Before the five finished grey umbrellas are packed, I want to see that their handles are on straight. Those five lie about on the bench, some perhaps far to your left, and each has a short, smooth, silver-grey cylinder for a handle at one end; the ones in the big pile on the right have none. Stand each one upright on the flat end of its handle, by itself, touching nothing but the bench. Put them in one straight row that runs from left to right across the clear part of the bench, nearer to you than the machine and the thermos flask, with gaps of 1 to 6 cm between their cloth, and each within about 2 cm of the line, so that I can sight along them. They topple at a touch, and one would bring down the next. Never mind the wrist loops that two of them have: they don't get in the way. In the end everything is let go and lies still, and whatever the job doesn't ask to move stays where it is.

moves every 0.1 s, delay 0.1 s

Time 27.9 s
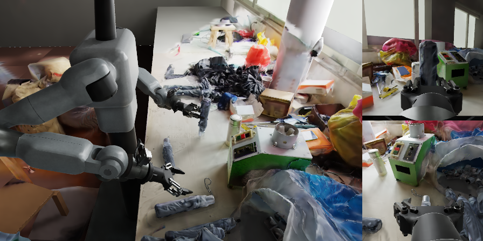C536 R507678390576560524529502404090e360606371 L532680500584502445445498416045e408637592

L502499499
L501497500
L501497499
L501497499
L501497499
L500498499
hold
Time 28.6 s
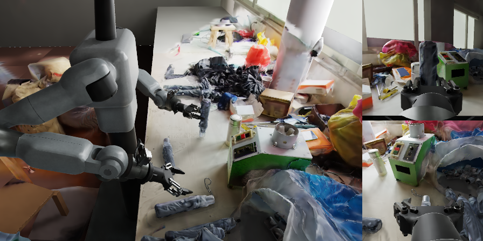C536 R507678390576560524529502404090e360606371 L533680500584501445445499416045e408638591

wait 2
L500502500
L500504500
L500507501
L500506500
L500506500
L500506500
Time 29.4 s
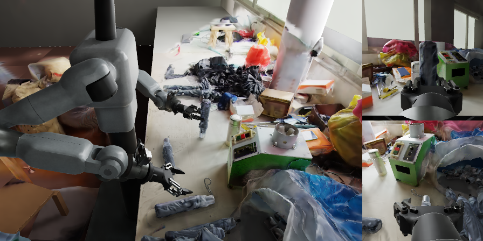C536 R507678390576560524529502404090e360606371 L533682500584500445445499416045e408639590

L499507500
L499505500
L499505500
L500507500
L499509500
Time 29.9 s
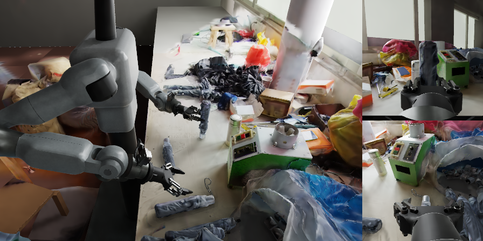C536 R507678390576560524529502404090e360606371 L533683500584500445445499416045e408640589

L499508500
L499509500
L500500500500500500490
L500500500
hold
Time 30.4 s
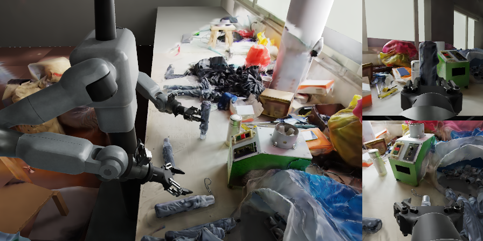C536 R507678390576560524529502404090e360606371 L534684499584499445445499416045e409641588

L499502501
L499502501
L500502501500500500540
L500502501500500500540
L499503501500500500534
L499502500500500501515
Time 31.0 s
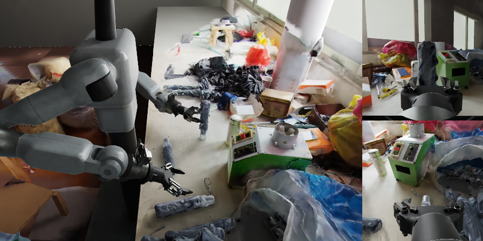C536 R507678390576560524529502404090e360606371 L534684499584498445445499416075e408641588

hold
hold
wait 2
L492500505
L485500509
L477501515
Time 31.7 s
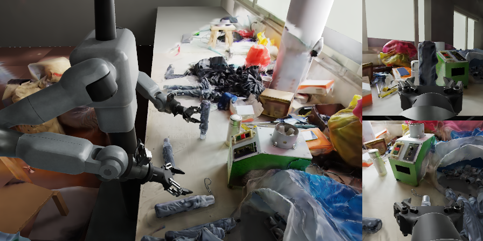C536 R507678390576560524529502404090e360606371 L531684500584499445445499416083e407639589

L472500518
L470502522e480475510
L472502523501500502500e480475509
L476503521
L485504525502500504500
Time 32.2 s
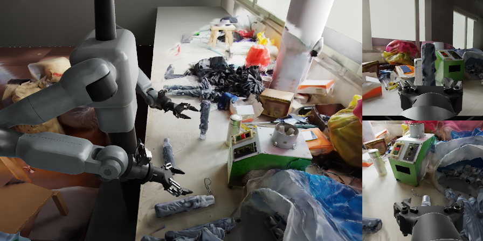C536 R507678390576560524529502404090e360606371 L518684511584500445445499416083e400628595

L490507531503500508500
L493507535504501508500e502465516
L495504519503501504500e494484504
L498506521503499505500
L498507529503500509500
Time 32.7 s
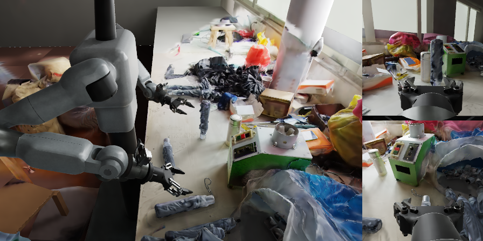C536 R507678390576560524529502404090e360606371 L514687524583511446446497416083e401614602

L499507535505501510500
L499504520504501505500e501483505
L498505520503500506500e496486502
L499508531503498509500
L502507536506499509500
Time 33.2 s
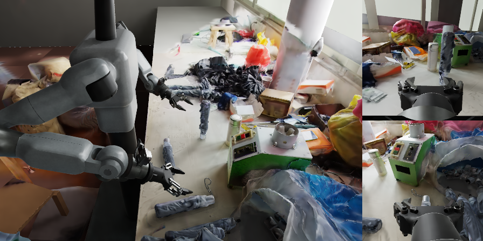C536 R507678390576560524529502404090e360606371 L513691538581526447447494416083e405601607

L500505521504500505500e500486502
L498506521504500506500e477499495
L499505531504498509500
L503503539506497509500
L502501525504498505500
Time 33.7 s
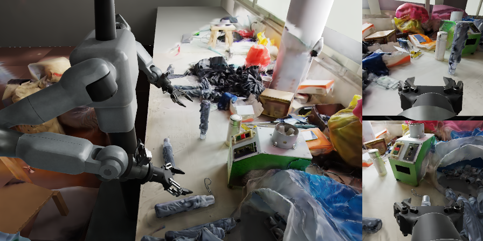C536 R507678390576560524529502404090e360606371 L513694553576542451448493415083e403593607

L502501525503498506500
L499504531504498509500
L501503539506497509500
L500503539506496511500
L500502539506496512500
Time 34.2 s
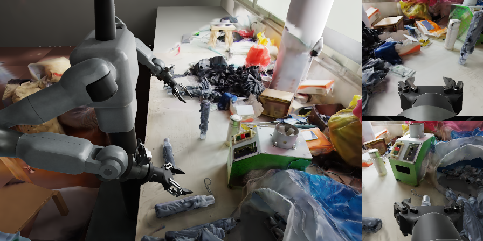C536 R507678390576560524529502404090e360606371 L513696568570558457452493412083e397592605

L501500534505497509500
L501500534505497510500
L498502536506496513500
L502499528505497509500
L501499527505497511500
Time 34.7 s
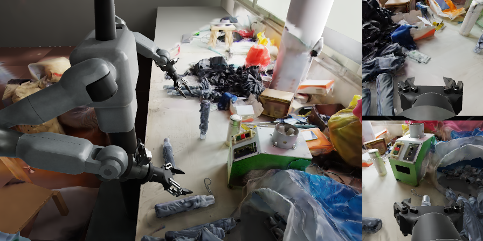C536 R507678390576560524529502404090e360606371 L513697585558575468459493409083e397591606

L497502533506496516500
L503498523504497508500
L502499522503497509500
L496502527505495515500
L502498531506495515500
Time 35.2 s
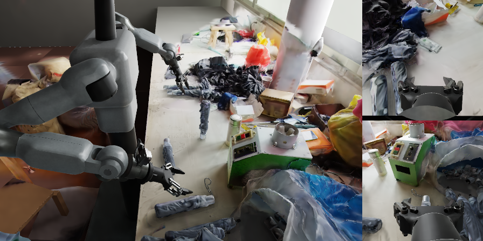C536 R507678390576560524529502404090e360606371 L511698598541588477467491406083e404590608

L501499528506495516500
L500500528504496511500
L500503517502498506500
L498503508501499503500
hold
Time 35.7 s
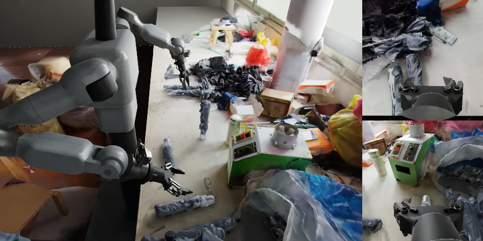C536 R507678390576560524529502404090e360606371 L511697609526595485474492404083e416586610

hold
hold
hold
hold
L501500500e500500500
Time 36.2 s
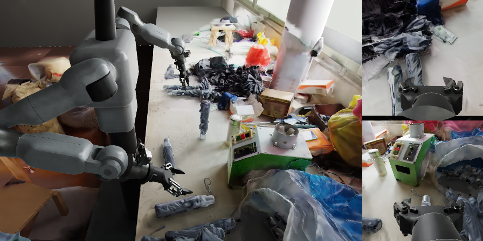C536 R507678390576560524529502404090e360606371 L511697609525596485474492404083e416585610

L501501498e500500500
L502502495499500500500e501501500
L502504491498500500500e502503500
L503505489497500500500e503504500
L503505489497500500500e504504500
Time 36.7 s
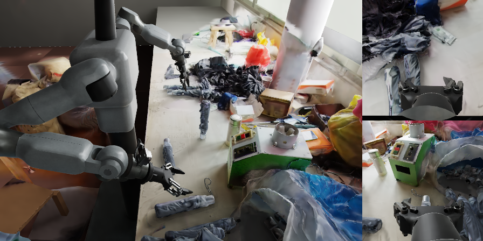C536 R507678390576560524529502404090e360606371 L512699607525595484474490404083e417586610

L505505487497500500500e505504501
L506505486497501500500e507504501
L507504486496501500500e508503501
L507504487496501500500e508503501
L506503488e508502501
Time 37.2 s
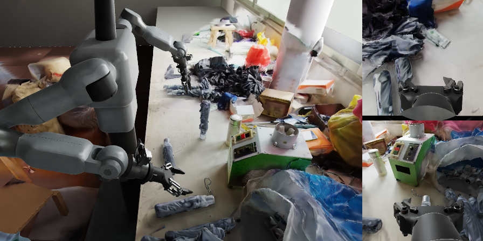C536 R507678390576560524529502404090e360606371 L514701600525594478473485405083e421588611

L506502488497500500500e509500501
L506501489e510498501
L506500492498501501500e511496501
L506498495e512493501
L506496499e511489500
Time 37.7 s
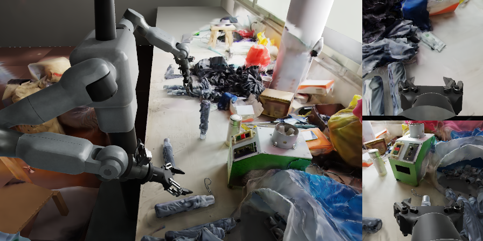C536 R507678390576560524529502404090e360606371 L517702595524594474473481406083e425587611

L503495504500499501500e510486500
L502494508e508484500
L502492513502498500500e505486500
L500492514502497500500e502487499
L498491516502497500500e501487499
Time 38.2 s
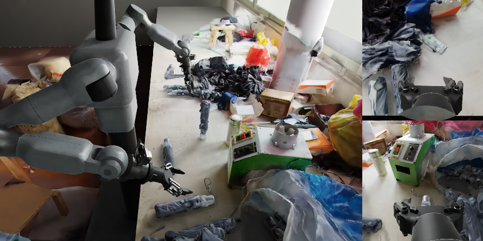C536 R507678390576560524529502404090e360606371 L519699598523594475475481405083e429581611

L497490518502497500500e499486499
L496490520502496501500e498487499
L495490521502496500500e496488499
L493491521502495500500e494488499
L491492520501495500500e493489498
